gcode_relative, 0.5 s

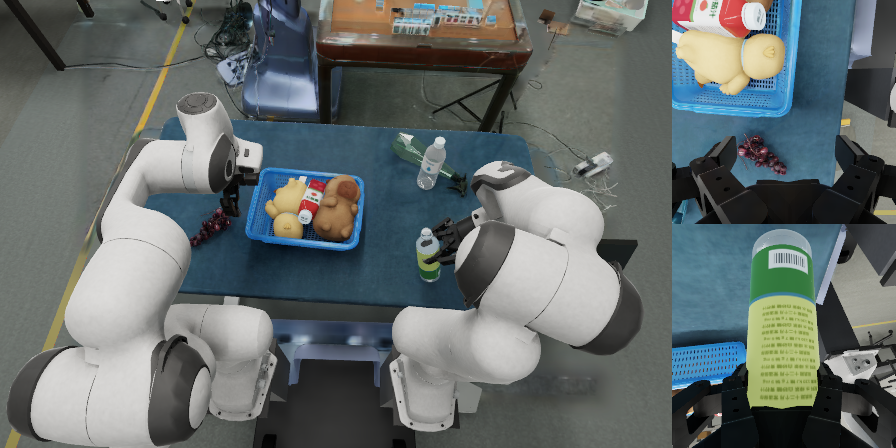R 283 -247 169, -15 72 -67, -98 -5 17, 47. L 340 252 312, 2 0 -100, -100 -2 -2, 85. Camera -171 -18 1136, 48 2 -88, 5 -100 0

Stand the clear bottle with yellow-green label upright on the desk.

T1 G91 G1 X-7.6 Y16.3 Z1.8 A11.3 B-7.6 C3.1 S6.8
